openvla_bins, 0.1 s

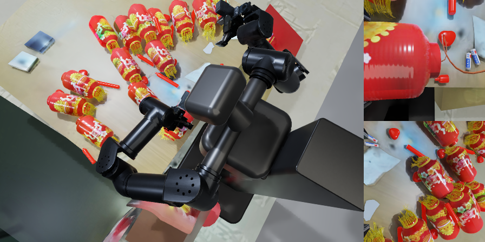R 159 -395 1130, -57 15 81, 12 -96 26, 107. L -8 -5 1187, 13 2 99, 85 51 -13, 101. Camera 1276, 0 -24 -97

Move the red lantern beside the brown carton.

128 128 128 128 128 128 255 127 128 127 128 128 127 184
